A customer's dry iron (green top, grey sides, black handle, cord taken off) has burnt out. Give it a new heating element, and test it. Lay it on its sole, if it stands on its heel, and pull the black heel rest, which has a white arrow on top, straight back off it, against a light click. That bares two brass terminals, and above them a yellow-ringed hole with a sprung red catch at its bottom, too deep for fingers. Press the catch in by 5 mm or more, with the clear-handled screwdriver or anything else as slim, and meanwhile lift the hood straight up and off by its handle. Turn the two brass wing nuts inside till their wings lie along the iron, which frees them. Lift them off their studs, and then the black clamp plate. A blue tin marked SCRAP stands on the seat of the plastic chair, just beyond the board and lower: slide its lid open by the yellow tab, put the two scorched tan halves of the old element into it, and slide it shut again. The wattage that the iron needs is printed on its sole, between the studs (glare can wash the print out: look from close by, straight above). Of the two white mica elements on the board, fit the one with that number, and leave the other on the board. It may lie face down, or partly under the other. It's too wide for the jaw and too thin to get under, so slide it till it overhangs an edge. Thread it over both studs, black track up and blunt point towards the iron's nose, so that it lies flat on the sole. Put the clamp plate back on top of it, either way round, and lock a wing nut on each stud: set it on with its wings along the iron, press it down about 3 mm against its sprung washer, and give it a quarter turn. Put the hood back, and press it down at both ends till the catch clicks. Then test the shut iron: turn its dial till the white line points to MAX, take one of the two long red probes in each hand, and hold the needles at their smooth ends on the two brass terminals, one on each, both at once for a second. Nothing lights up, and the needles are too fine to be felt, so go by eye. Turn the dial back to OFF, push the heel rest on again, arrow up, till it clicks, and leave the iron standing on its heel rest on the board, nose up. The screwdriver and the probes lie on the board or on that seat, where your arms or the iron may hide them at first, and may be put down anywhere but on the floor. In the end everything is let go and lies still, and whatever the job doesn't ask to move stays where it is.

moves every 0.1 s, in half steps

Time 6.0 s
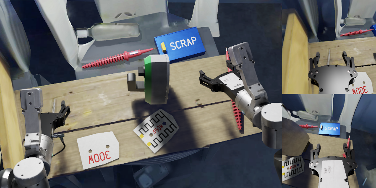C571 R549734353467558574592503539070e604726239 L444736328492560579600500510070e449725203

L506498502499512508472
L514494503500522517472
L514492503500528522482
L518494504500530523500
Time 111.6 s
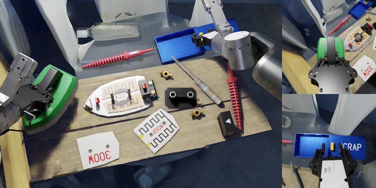C571 R546761391479579558593497537042e611687297 L442731338533571562588499453022e400667222

R446464456493462489500
R450466458493464489500
R450464458495464490500
R450466456495462490500
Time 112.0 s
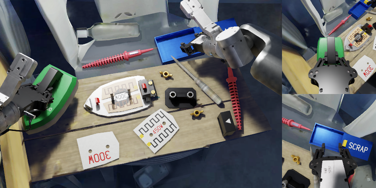C571 R536755382472583548579492561042e612681299 L442731338533571562588499453022e400667222

R453468455494462487500
R455468455494464487500
R450468456495462490500
R451468454495462490500
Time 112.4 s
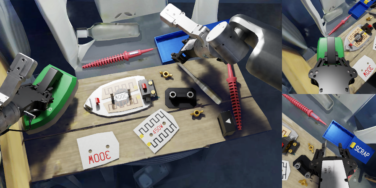C571 R528749373468588536560489580042e610675303 L442731338533571562588499453022e400667222

R454472453493462489500
R452474452493462489500
R450478451493462489500
R448480451493462489500
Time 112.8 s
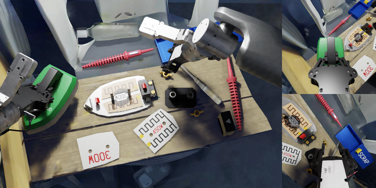C571 R518745362467592522535490593042e605667306 L442731338533571562588499453022e400667222

R448484451494462487500
R448486451496464488500
R464490470498478493500
R465494468496478494500e462466511
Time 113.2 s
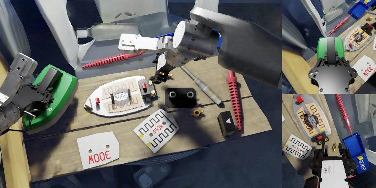C571 R510743354470595512514492599042e596660309 L442731338533571562588499453022e400667222

R456498458495472492500e446462512
R460496466497476490500
R460498466497476490500
R452500458495472490500
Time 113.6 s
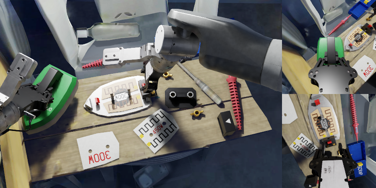C571 R502742346475597504496495600042e587654311 L442731338533571562588499453022e400667222

R455498462497476492500
R461500468498480493500
R466502470497482492500
R464502470496482494500
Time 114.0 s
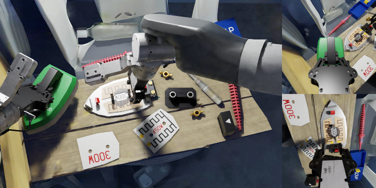C571 R495742339480598498481498598042e577652311 L442731338533571562588499453022e400667222

R472502479498484495500
R482502485500488496500
R486508491501494498500
R491514495
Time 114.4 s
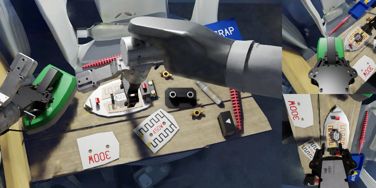C571 R491743337482598496475499597042e572651311 L442731338533571562588499453022e400667222

R493518495
R494518493498496499500
R494518493
R494518493
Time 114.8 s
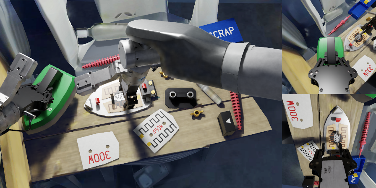C571 R491746337483598496474499597042e570653311 L442731338533571562588499453022e400667222

R496512494
R496506494
R497504497
R497504497
R497502497
R498502495
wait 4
R497518497
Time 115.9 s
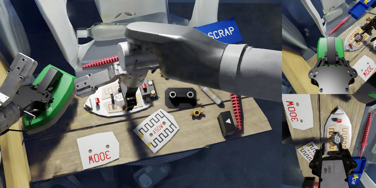C571 R490748336483598496474500596042e570654311 L442731338533571562588499453022e400667222

R493532495500498500500
R498526495
R498522499
R497522501
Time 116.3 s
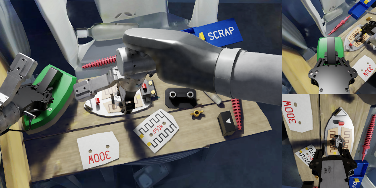C571 R489753335483598495473500596042e568657311 L442731338533571562588499453022e400667222

R496524499
R498520499
R499516502
R499516502e498522499
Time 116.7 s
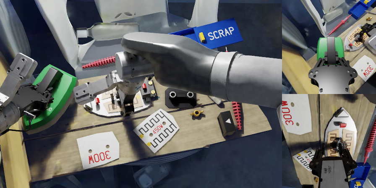C571 R488757335483598496472499596042e567660311 L442731338533571562588499453022e400667222

R497516501e498524499
R497514497
R500510500
R499504502
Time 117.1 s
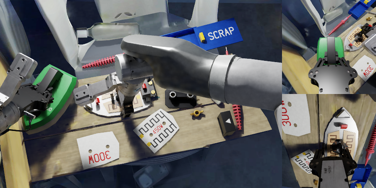C571 R488759335483598495473500596042e567662310 L442731338533571562588499453022e400667222

hold
hold
hold
R502502501500500500495
R502502501500500500495
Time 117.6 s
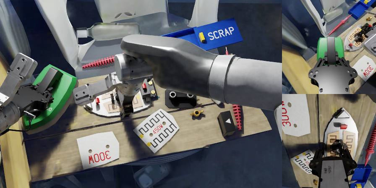C571 R488759335483598495473500596040e567663310 L442731338533571562588499453022e400667222

R502502501500500500490
R502502501500500500490
R502502501501500498490
R502502501501500498490
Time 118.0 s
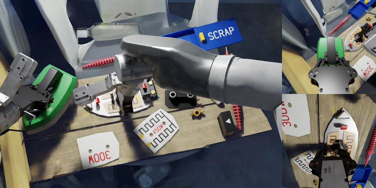C571 R488759335483598495472500596031e567663310 L442731338533571562588499453022e400667222

R502500501500500500490
R502500501500500500495
R502500501500500500495
R502500501500500500495
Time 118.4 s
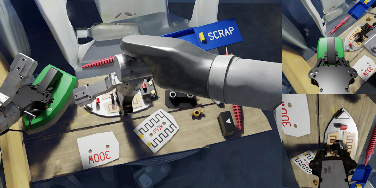C571 R488759335483598495472500596030e567662310 L442731338533571562588499453022e400667222

R502500501500500500505
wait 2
R502484501
R502468501
R499436504
R500414506
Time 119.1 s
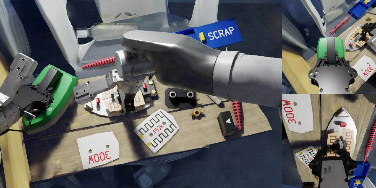C571 R489752334484599495472501596030e569659311 L442731338533571562588499453022e400667222

R516434532
R534466551
R546484560504500501500
R529488541e523502502
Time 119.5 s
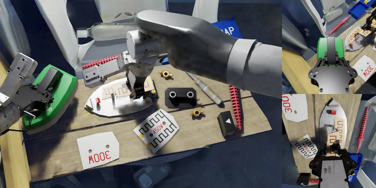C571 R496746343483599496472499596030e573654311 L442731338533571562588499453022e400667222

R528490538e521506501
R532494544501502503500
R544494559
R530496539
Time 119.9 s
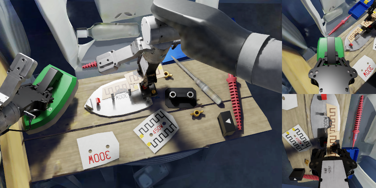C571 R503745352483598497472498596030e577654312 L442731338533571562588499453022e400667222

R529498541503502503500
R535502549
R548504561503502503500
R529502541
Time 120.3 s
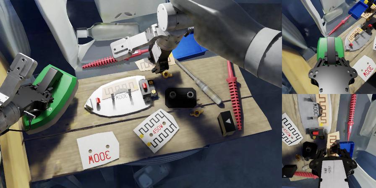C571 R511746361481598500472495596030e579656312 L442731338533571562588499453022e400667222

R528508538504502501500
R534514547505502504500
R543518557505504504500
R529510541
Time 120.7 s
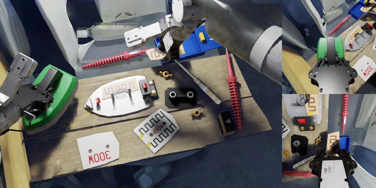C571 R518749371479598503474492596030e581658312 L442731338533571562588499453022e400667222

R527516536504502501500
R529526543506500502500
R539534551506500502500
R524522533
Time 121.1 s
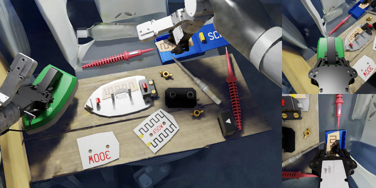C571 R525754379478597506474488596030e579663311 L442731338533571562588499453022e400667222

R522530526504500501500
R520540527508498501500
R526546527507498498500
R515530516
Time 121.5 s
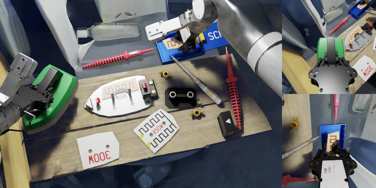C571 R530761384479597510472484595030e577669311 L442731338533571562588499453022e400667222

R505526508502500501500
R501528503
R498528499
R496520500
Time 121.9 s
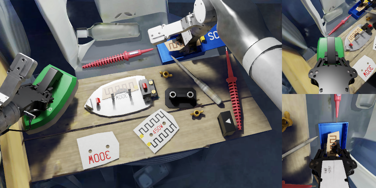C571 R531767385479597511472483595030e574673310 L442731338533571562588499453022e400667222

R496514500
R496514500
R494514500
R494514498e493514495
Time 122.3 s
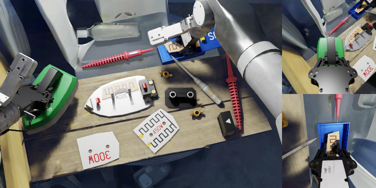C571 R532769386479597511472483594030e571676309 L442731338533571562588499453022e400667222

R494514498e495512496
R493512497
R491506495e500502500
R491502495e507496503
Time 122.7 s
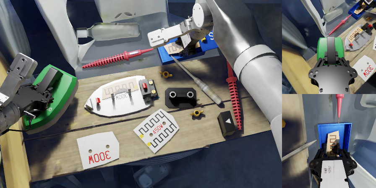C571 R531771385479597511472483595030e570678308 L442731338533571562588499453022e400667222

R494500498
R497498501
R496498500e507494503
R494498500
